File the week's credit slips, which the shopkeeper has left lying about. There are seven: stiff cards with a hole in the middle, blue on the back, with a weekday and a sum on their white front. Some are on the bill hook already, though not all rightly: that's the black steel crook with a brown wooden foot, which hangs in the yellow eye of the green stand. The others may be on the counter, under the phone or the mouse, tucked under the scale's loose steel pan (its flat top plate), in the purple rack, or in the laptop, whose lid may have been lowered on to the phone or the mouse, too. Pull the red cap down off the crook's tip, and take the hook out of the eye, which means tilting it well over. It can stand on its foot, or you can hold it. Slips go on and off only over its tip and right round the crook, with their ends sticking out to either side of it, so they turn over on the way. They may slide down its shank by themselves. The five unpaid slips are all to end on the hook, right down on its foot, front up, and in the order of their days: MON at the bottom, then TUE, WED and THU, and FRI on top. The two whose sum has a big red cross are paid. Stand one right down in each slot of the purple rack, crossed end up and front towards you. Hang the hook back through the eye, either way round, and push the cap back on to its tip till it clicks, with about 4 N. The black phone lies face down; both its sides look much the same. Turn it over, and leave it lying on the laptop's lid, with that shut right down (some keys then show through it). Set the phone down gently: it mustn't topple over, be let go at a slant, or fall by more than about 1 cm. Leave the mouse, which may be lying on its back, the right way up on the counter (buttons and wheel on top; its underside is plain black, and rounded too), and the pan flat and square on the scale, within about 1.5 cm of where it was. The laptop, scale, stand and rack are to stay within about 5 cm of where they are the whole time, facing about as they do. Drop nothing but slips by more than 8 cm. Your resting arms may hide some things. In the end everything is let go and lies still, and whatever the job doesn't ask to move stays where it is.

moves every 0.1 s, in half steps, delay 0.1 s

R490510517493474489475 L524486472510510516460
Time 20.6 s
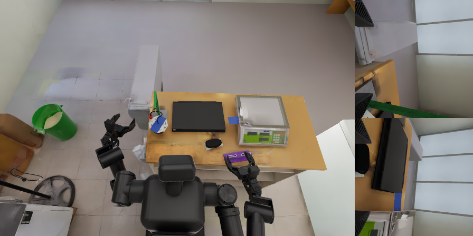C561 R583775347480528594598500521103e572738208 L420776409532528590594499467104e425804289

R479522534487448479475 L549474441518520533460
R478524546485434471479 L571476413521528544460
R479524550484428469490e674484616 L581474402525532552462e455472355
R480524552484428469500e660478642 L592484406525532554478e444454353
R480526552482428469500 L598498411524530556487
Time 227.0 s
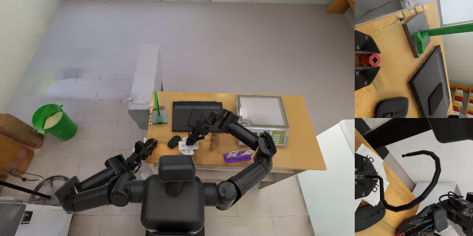C561 R515793362438563452439500579005e609740328 L462813377547547575585500447022e369755275

R500504498
R501504498
R501504498
R500504498
R500504498
R498472500498502500496 L496466499500502500490
R496438501497502503496 L492432500502504500490
R476414512492510516496 L468428493509518494490
R456408523486520528496 L441448485511528487490
R447420527479528532496 L405464490509522487490
R443428530475532533496 L406462494511524487490
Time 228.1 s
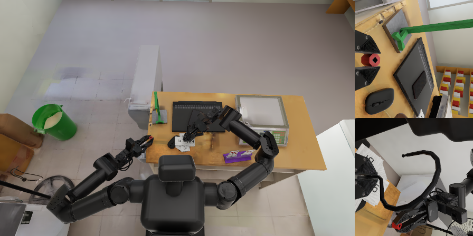C561 R508776365425549455448499585005e610737327 L455797376563537568574498433022e369750264

R441448529470534530496 L419444499512520489490
R439460527469536524496 L430434500510516491490e514510472
R440478525467538516496 L445420501512516491490e510512483
R442484524466538512496 L446414505512514491490
R446494523465538508496 L451412504510516491490
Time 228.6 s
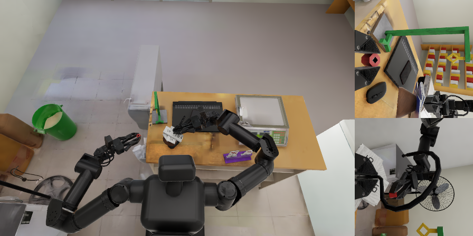C561 R492765374405520477480517596005e611741326 L439781374579524556559497419022e373750254

R447500521466538506496 L453414503510516491490
R450498522466538506496 L460426504509514494490
R452496522465538508496 L464436503509510494490
R456494523467540510496 L480464503505506497490e500510510
R457492519468538512496 L493488506e501512506
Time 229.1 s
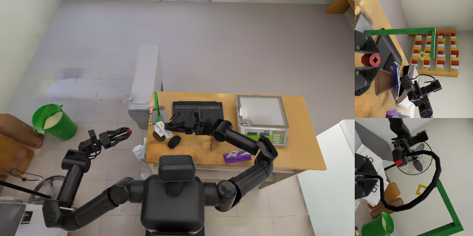C561 R479765382401512510515546587005e611745325 L429763373587514547548500412022e372749256

R462486522471540515496 L501496504
R464484523471540515496 L500498500
R466484521471540517496
R466482521473540517496
R460488520477532514496
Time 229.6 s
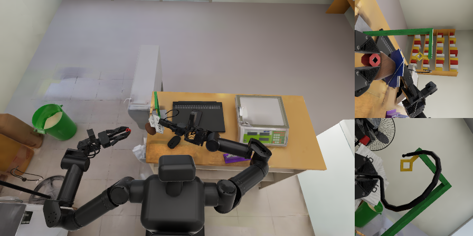C561 R471763391412509547539570560005e606753326 L428762374587514547547500412022e372751257

R454490521480524513496
R452494524490512509496
R454500523
R476500518
R491496506
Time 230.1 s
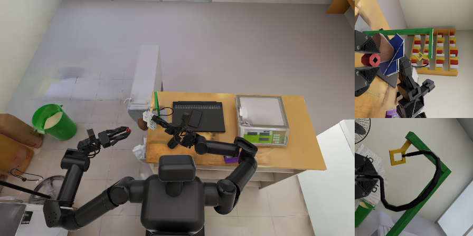C561 R461763397419510558542579545005e595761333 L429762374587514547547500412022e372751257

R499494502
R500494500
R500494500
R498494500
R498494500
R500492500
R500492500
R500492500
R499494502
R499494502
R500494502
R500494500
R500494500
R500494500
R498494500
R498494500
R500496500
R500496500
R500496500
R498496500
R498496500
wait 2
R494500501
R488506501498504499496
R485512499
R482512494
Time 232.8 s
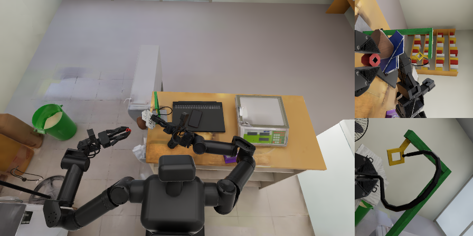C561 R459763398420510559543579545005e592762334 L429762374587514547547500412022e372751257

R485516497
R485516497
R478526493499498494496
R471536491499498488496
R484538492502496475496
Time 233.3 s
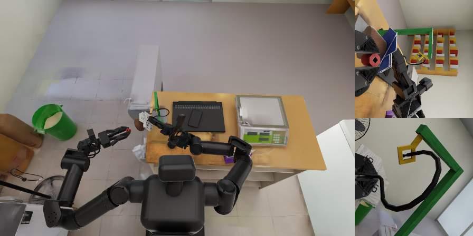C561 R455767397420512559545578544005e589763336 L429762374587514547547500412022e372751257

R498536492502494467496
R512526499504494466496
R516522498504494466496
R521520501504494466496
R521516501506494466496
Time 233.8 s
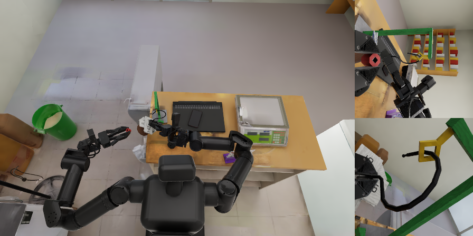C561 R455776395424534555563561548005e588754341 L429762374587514547547500412022e372751257

R524514505506494466496
R522514505506494466496
R525512508508496465496 L528512522494494510490
R522512505506494466496 L555524542488488519490
R522510507506494466496 L586532551484488527490
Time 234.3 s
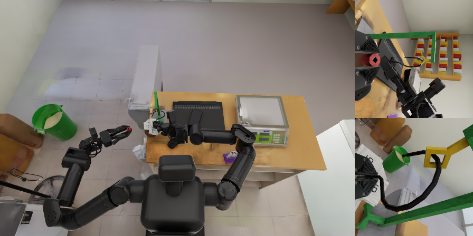C561 R461781395435554553575536555005e588742345 L431763377584519551552499414022e371749260

R523506511508496467496 L597538559480484529490
R522504513510496467496 L598534555482488527490
R522506513512496466496 L592528550486492526490
R515506519515498476496 L572516542492496516490
R509510520515500486496 L561506531496502509490
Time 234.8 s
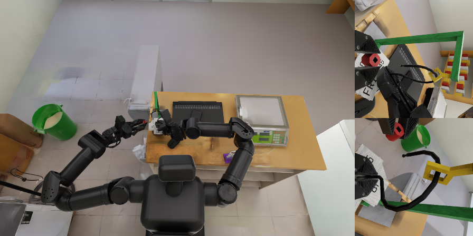C561 R466783398450566556580509560005e583731348 L452772392569544557564499423022e364739281

R507510513509500494496 L543506533
R503508503 L541502531
R502504501 L523504519
R504504501 L509506504
R504502501 L500506502
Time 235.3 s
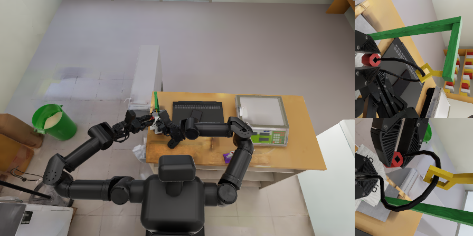C561 R467784399453565560579502561005e582730349 L461772399568547556563500422022e364732296

R502502501 L498504500
R502504501
R505504503
R505502503
R502502501
R502502501
R505502503
R505502503
R502502501
R502502501
R505502503
R505502503
R502502501
R502502501
R505502503
R505502503
R502502501
R502504501
R505502503
R505502503
R502502501
R502502501
R505502503 L498494499
R505502503 L495488497
R502504501 L498482499
R502504501 L502480500
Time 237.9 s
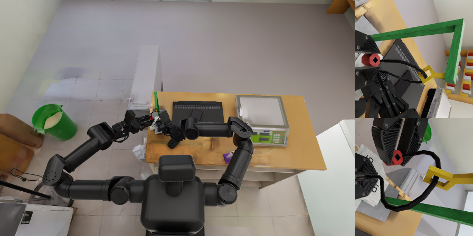C561 R467784399452565560579502561005e582730349 L460772398568548556564500423022e364732296

R505502503 L504486499
R505502503 L504490499
R504502501 L501496498
R502502501 L501496498
R502502501 L502496500
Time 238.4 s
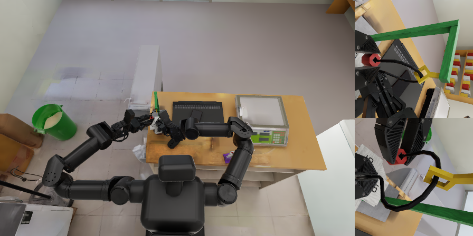C561 R467784399452565560579502561005e582730349 L460770398568547556564500423022e364732295

R505502503 L504496499
R505502503 L504496499
R504502501 L502496500
R502502501 L502496500
R503502503 L504496499
R505502503 L504496499
R504502501 L502496500
R502504501 L502496500
R502504501 L504496499
R504502501 L504496499
R504502501 L502496500
R502502501 L502496500
R502502501 L504496499
R505502503 L504496499
R505502503 L502496500
R502502501 L502496500
R502502501 L504496499
R505502503 L504496499
R505502503 L502496500
R502502501 L502496500
R502502501 L504492499
R505502503 L506490499
R505502503 L506488499
R502502501 L504488499
R502502501 L504488499
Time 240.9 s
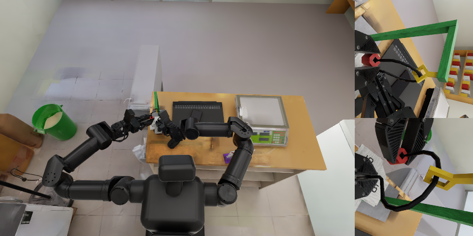C561 R467784399452565560579502561005e582730349 L460770398568547556564500423022e364731295

R504502501 L504486499
R504502501 L504484501
R503504503 L504482501
R505504503 L505480503
R505504503 L503482503
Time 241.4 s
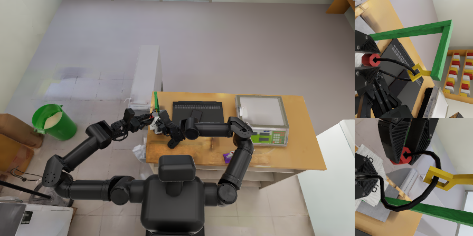C561 R467784399452565560579502561005e582730349 L461767398568547556564499423022e364731296

R505502503 L503484503
R504504501 L505480503
R504504501 L505478503
R504504501 L505480503
R504506501 L504482501
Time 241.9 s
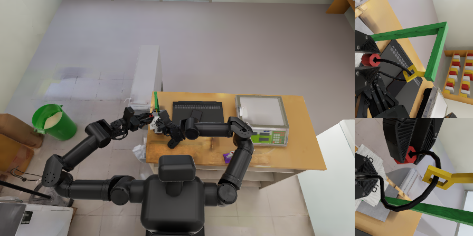C561 R467783400452564560579502561005e582730349 L461765399568548556564500423022e364730296

R504506501 L504478501
R504504501 L505478503
R504506501 L505480503
R504508499 L505482503
R504508499 L504484501
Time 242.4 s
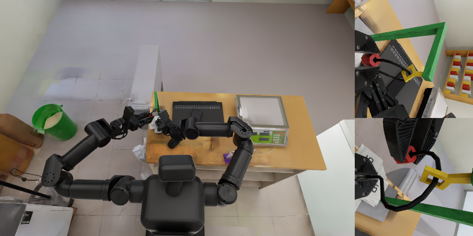C561 R466783400452564560579502561005e582730349 L460764399568549556564499423022e364730297

R506508501 L506484501
R506510499 L507484502
R504510499 L506484501
R504510499 L504484501
R504510499 L504484501
R506510499 L506484501
R506510499 L506484501
R504508499 L506484501
R504508499 L506484501
R504508499 L506484501
R504512499 L504496501
R506514499 L504508501
R505516497497500497532 L504510499501502498517
R503516495497500497532 L503508497500502498517
R501508498498500499526 L498512499498500500514
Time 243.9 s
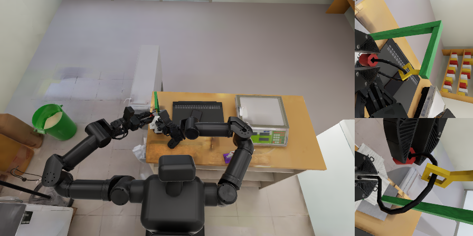C561 R467784400453564560580502560018e582730349 L462763399569546556563501422028e364730296

R501504498500500500510 L496516499496498501506
R502504500 L496516499
R502506500 L496516499
R504504499 L497516497
R504504499 L497516497
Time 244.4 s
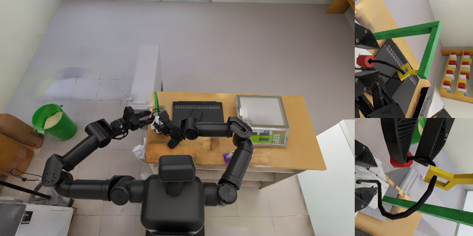C561 R467784400453564560580502561036e582730349 L462763399569546556563500423038e364730296

R521500476 L479512482
R538498454 L459512469
R535500457 L461506476
R543500465498496500500 L464504478
R558496467500492502500 L462506470
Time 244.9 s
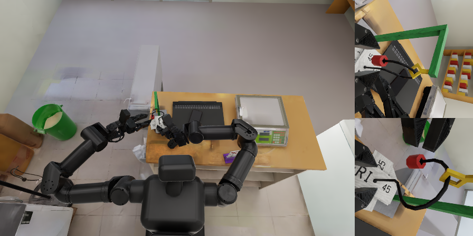C561 R473783392452564560579502561036e589730345 L456764394569546556563500422038e364735288

R568494473504490501500 L458506469
R570494475504488501500 L458504471
R570494481504488501500 L461504474
R563496489504490501500 L466504477
R551498490502492501500 L473506482
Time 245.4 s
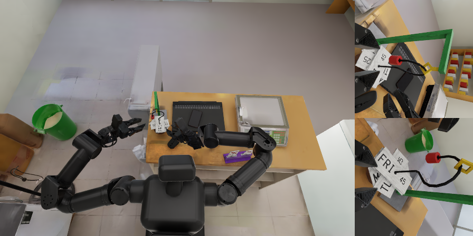C561 R488782386445561556572501570036e606729332 L447764387569546556563500422038e365741277

R535498493500494500500 L480508486
R528498495502496500500 L485510487
R526498496502496500500 L485510487
R525502494500496500500 L485508489
R520500497 L487508491
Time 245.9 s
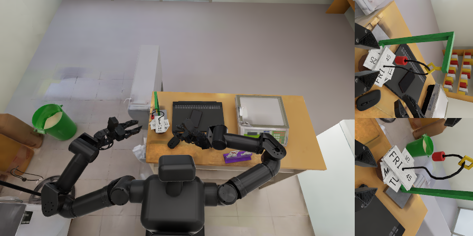C561 R496781384441560554567501574036e614728323 L443764384569546556563500422038e366744271

R516500496500498500500 L490508492
R513500495 L490510494
R516500496502498500500 L492510494
R514500497 L492508494
R514502497500498500500 L492508492
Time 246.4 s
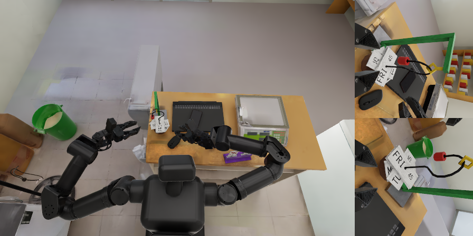C561 R499780383439559553566500575036e617728319 L441764382569546556563500423038e367745269

R508502498 L493508496
R506502501 L495510497
L498510499
L498508499
L498508499
L498508499
L498508499
L498508499
L498508499
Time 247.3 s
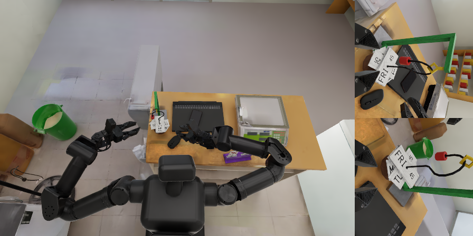C561 R501780383439559552565500576036e618728317 L440764382569546556563500423038e367746268

L500506498
L500504500
hold
hold
hold
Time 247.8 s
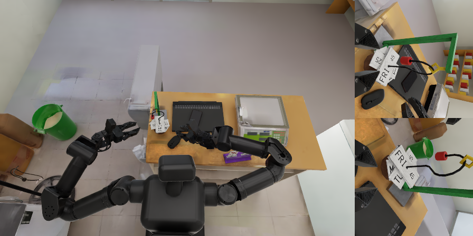C561 R501780383439559552565500576036e618728317 L440765382569547556563500423038e367746268

hold
hold
hold
hold
hold
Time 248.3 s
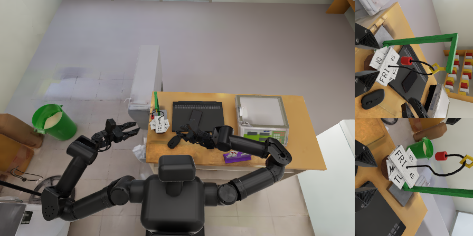C561 R501780383439559552565500576036e618728317 L440765382568547556563500423038e367746268

hold
hold
hold
hold
hold
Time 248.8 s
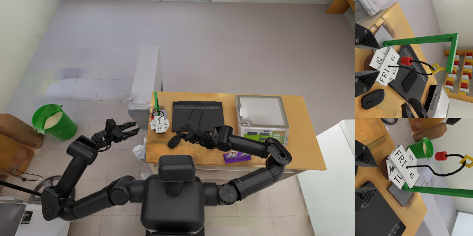C561 R501780383439559552565500576036e618728317 L440765382568547556564500423038e367746268

done
